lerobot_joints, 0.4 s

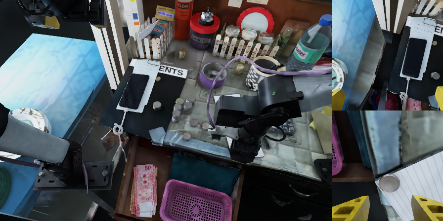R joints 80 108 74 -57 0 11, 57 -71 46, 0 -1 -100, 93 -36 0, 43. L joints -15 77 97 -84 -8 -14, 271 351 304, 45 2 -89, 2 -100 -1, 94. Camera -178 151 598, 56 -2 -83, -2 -100 1
{"right_j1.pos": 80.2, "right_j2.pos": 107.7, "right_j3.pos": 74.2, "right_j4.pos": -57.2, "right_j5.pos": 0.1, "right_j6.pos": 11.1, "right_grip.pos": 46, "left_j1.pos": -15.1, "left_j2.pos": 77.1, "left_j3.pos": 97.3, "left_j4.pos": -84.2, "left_j5.pos": -7.6, "left_j6.pos": -14.1, "left_grip.pos": 100}

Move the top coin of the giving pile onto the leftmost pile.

{"right_j1.pos": 80.1, "right_j2.pos": 108.9, "right_j3.pos": 72.2, "right_j4.pos": -54.0, "right_j5.pos": 0.1, "right_j6.pos": 11.1, "right_grip.pos": 47, "left_j1.pos": -15.1, "left_j2.pos": 77.1, "left_j3.pos": 97.3, "left_j4.pos": -84.2, "left_j5.pos": -7.6, "left_j6.pos": -14.1, "left_grip.pos": 100}
